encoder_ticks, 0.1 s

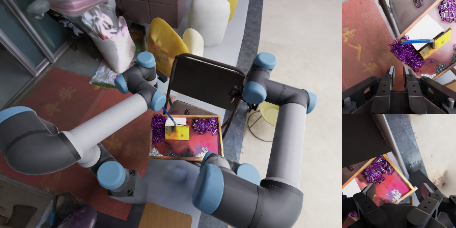R joints -204 -116 117 -89 -89 17, 328 -306 312, -2 2 -100, -66 -75 0, 85. L joints -221 -100 113 -103 -90 2, 393 145 265, 0 1 -100, -68 -73 -1, 17. Camera -176 13 1062, 52 3 -86, 2 -100 -2
-274,727,3376,1036,1030,2241,85,-469,908,3339,878,1027,2066,17

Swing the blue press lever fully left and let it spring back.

-274,727,3376,1036,1030,2241,85,-486,941,3327,859,1027,2050,17
